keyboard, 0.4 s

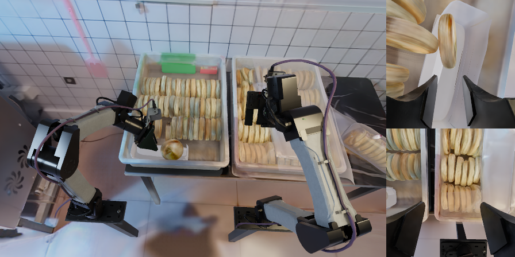R 232 624 411, 3 72 70, 100 -1 -4, 83. L -137 836 416, 80 59 -13, 17 -43 -89, 38. Camera 922, 1 86 51, 100 -2 0

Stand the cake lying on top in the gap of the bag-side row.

L> d14 f10 s5 x1
